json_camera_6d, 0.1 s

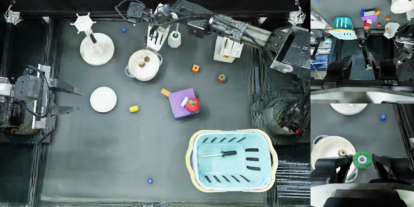R -24 -231 795, -41 6 91, 27 -94 19, 34. L -202 -8 573, 89 10 45, 0 -98 21, 31. Camera 850, 0 -21 -98
{"right": {"position": [-0.024, -0.231, 0.795], "rotation": [-0.868, -0.327, -0.373, 0.274, -0.943, 0.190], "gripper": 0.034}, "left": {"position": [-0.202, -0.008, 0.573], "rotation": [-0.458, 0.184, 0.870, 0.005, -0.978, 0.210], "gripper": 0.031}}

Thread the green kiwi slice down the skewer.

{"right": {"position": [0.027, -0.261, 0.761], "rotation": [-0.830, -0.257, -0.496, 0.122, -0.950, 0.287], "gripper": 0.000}, "left": {"position": [-0.202, -0.008, 0.573], "rotation": [-0.457, 0.185, 0.870, 0.003, -0.978, 0.209], "gripper": 0.031}}
